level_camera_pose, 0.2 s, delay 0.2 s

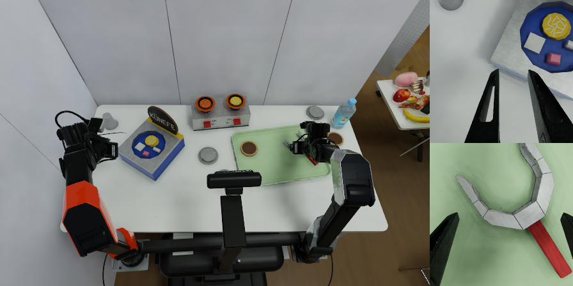R 371 900 551, 0 79 61, 100 0 0, 92. L -351 760 466, 8 71 70, 99 -1 -11, 25. Camera 955, 1 85 53, 100 -1 0
R593725388500579561600500500092 L412690366508571570599499489025

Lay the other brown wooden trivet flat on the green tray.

R608722390509578562599500485092 L412690366509570570599499489027
